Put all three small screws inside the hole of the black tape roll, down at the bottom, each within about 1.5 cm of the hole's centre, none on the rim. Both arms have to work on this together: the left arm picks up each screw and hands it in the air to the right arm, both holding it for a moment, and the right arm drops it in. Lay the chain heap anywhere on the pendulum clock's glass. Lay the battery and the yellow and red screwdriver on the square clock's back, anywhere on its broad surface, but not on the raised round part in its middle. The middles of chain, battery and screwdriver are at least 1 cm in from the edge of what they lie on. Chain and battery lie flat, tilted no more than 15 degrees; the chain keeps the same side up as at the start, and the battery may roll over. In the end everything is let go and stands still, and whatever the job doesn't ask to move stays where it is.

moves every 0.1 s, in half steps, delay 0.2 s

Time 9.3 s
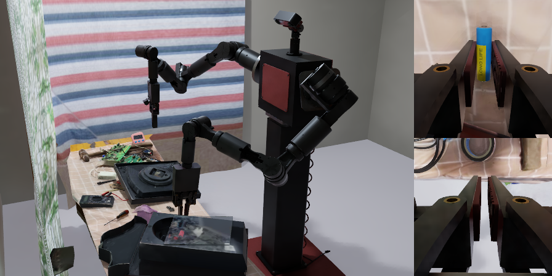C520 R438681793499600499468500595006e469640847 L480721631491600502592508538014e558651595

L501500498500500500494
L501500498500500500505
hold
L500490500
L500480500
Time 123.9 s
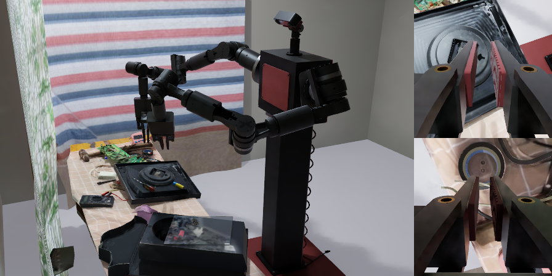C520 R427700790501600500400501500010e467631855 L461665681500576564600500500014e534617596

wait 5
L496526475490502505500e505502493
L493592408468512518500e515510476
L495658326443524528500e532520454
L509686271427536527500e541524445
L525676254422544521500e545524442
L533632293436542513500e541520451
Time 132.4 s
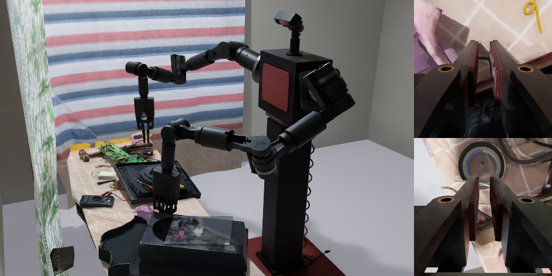C520 R427700790501600500400501500010e467631855 L464718617491600503588509454011e547631585

L515500523
L515500523
L515502523
L513502522
L512502519
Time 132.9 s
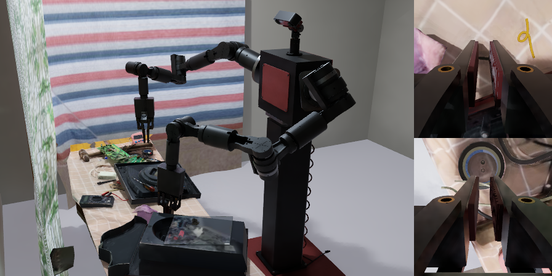C520 R427700790501600500400501500010e467631855 L468718622491600503589510455011e548632585

L509502516
L505506508
L501510503
L500508500500500500514
L500502500500498500507
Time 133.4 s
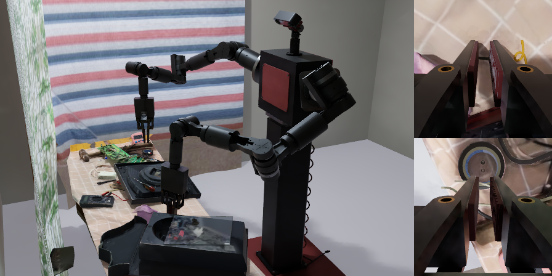C520 R427700790501600500400501500010e467631855 L470719626491600503588509454012e548633585

L500500500500498500505
hold
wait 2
L501490498
L500478500
L502474494500500500495
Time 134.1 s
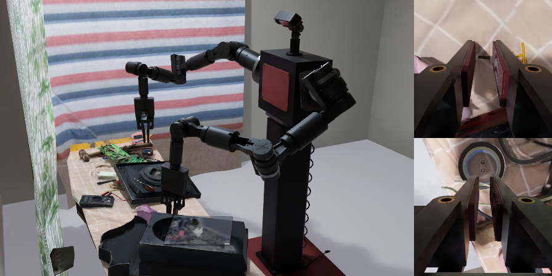C520 R427700790501600500400501500010e467631855 L470719626491600503589509455017e548633585

L503470492500500500495
L503478492
L501484496
L504484495
L503490497
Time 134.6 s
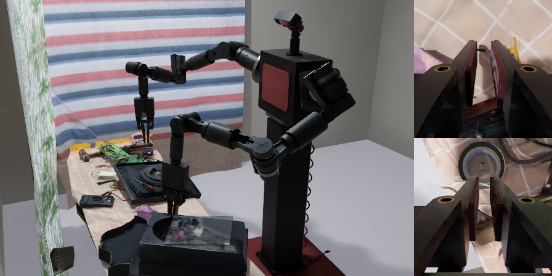C520 R427700790501600500400501500010e467631855 L471714625492600503589509455013e548632584

L501496498
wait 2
Le503500499
L500500500500494500500e501500498
L501500498500486500500e501500498
L500500500503480499500e500500500
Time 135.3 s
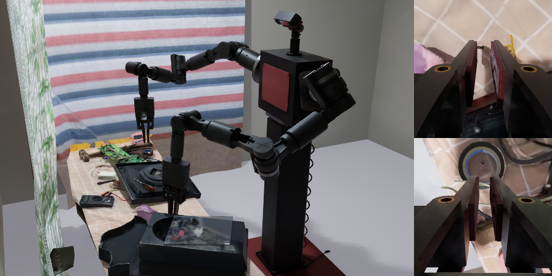C520 R427700790501600500400501500010e467631855 L471713624492600503590509457013e548631583

L498500499503474499500e499500504
L499500497501468498500e497500503
L499500497501464498500e496498505
L498500499501460498500e496498505
L501502498501456496500e496498505
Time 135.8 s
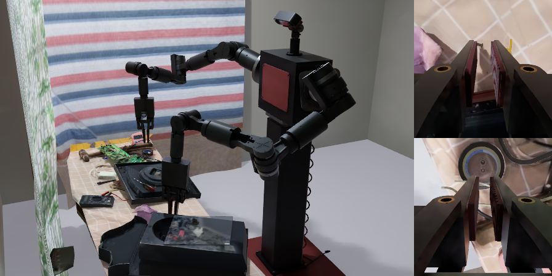C520 R427700790501600500400501500010e467631855 L471712624492600502598508483013e548631584

L499502497503456497500e496498505
L499500497503454499500e497500503
L501500498501452498500e496500505
L500502500501452498500e493498508
L498500499501452498500e494498506
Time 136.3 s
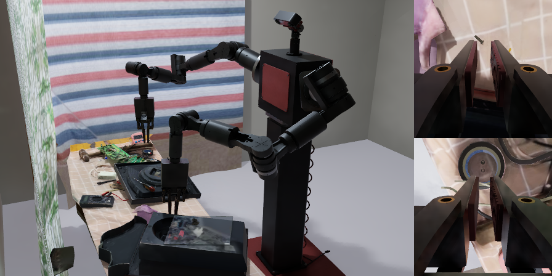C520 R427700790501600500400501500010e467631855 L471713623494600501596506527013e547631585

L499502497501452498500e494498506
L499500497501454498500e494498506
L501500498501458498500e495498507
L500500500501460498500e495498507
L498500499501462498500e495498507
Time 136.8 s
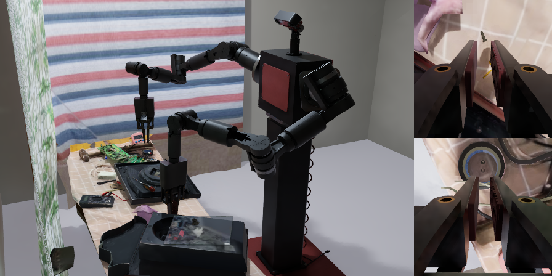C520 R427700790501600500400501500010e467631855 L471713622495600500574504567013e546630586

L498500499500468500500e496498505
L500500500500472500500e497498503
L500500500500478500500e497498503
L499500497500484500500e497498503
L501500498500492500500e497500503
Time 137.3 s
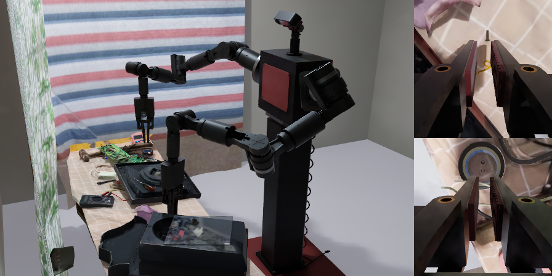C520 R427700790501600500400501500010e467631855 L471713622496600499551503586013e545630587

Le497500503
hold
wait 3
L499510502e498502506
L500530506498504499500e498508510
L500532506498506499500e500510513
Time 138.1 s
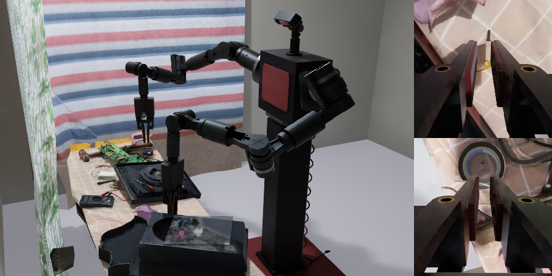C520 R427700790501600500400501500010e467631855 L471713622496600499548503588013e545630587

L501518504e500506506
L499504502
hold
hold
hold
